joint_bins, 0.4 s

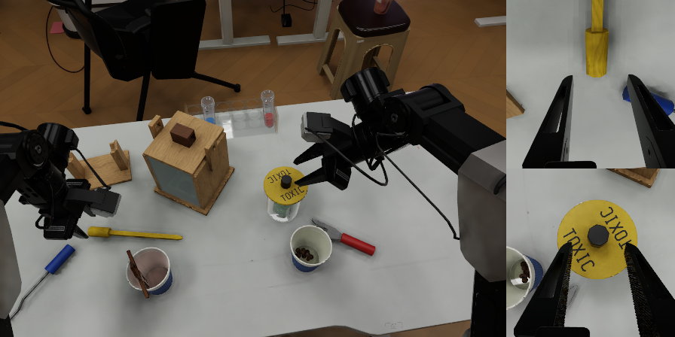R joints 13 125 -110 55 38 -59, 396 -129 158, 13 70 -70, 98 -18 0, 42. L joints -3 136 -117 71 -2 99, 403 298 56, -1 -8 -100, -98 22 -1, 42. Camera 74 13 688, 54 -9 -84, -16 -99 0

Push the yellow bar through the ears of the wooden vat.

128 128 128 128 128 128 113 126 131 161 94 128 127 0
